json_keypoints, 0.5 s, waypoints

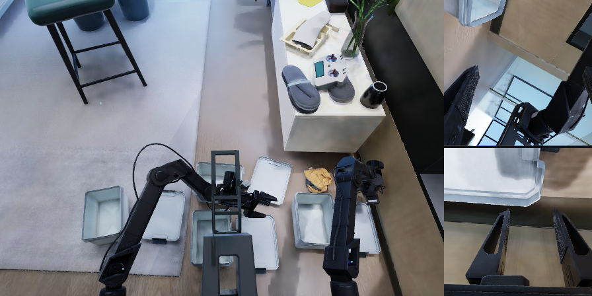R 326 -663 81, -8 -19 -98, 99 -7 -7, 42. L 230 -165 294, -12 -93 -34, 31 -36 88, 92. Camera -119 7 1291, 53 0 -85, -3 -100 -2
{"right": {"points": [336.2, -639.5, 198.6, 295.7, -660.4, 83.4, 357.2, -665.0, 79.2]}, "left": {"points": [244.5, -52.7, 334.7, 247.8, -184.8, 343.2, 212.9, -144.5, 244.7]}}

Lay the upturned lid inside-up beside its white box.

{"right": {"points": [337.5, -639.5, 215.4, 296.4, -660.8, 100.2, 359.2, -665.4, 96.0]}, "left": {"points": [244.7, -52.7, 334.7, 248.1, -185.0, 343.4, 212.9, -144.3, 244.1]}}
